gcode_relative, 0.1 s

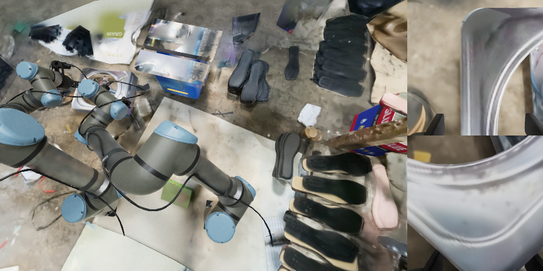R 494 286 61, 7 7 -100, 70 -72 0, 87. L 624 558 73, 30 0 -95, -2 -100 0, 87. Camera 190 -261 980, 22 8 -97, 11 -99 -5

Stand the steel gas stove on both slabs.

T1 G91 G1 X0.0 Y-0.2 Z-4.4 A0.0 B0.0 C0.0 S87.3
T2 G91 G1 X0.4 Y0.2 Z-4.6 A0.0 B0.0 C0.0 S87.2
